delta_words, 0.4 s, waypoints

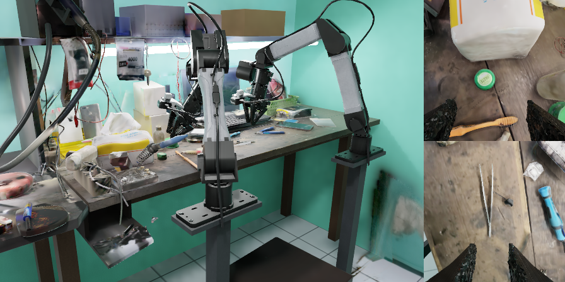R 151 327 1305, -22 97 -9, -44 -2 90, 33. L -132 330 1138, -58 80 -14, -30 -5 95, 66. Camera 416, 0 30 95, 100 -1 0

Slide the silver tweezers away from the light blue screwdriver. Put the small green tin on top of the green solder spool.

R left 10 down 2 near 7 tipnear 2 ccw 3 tipleft 1 close 1 L up 2 near 8 tipnear 4 ccw 2 tipleft 2 close 1
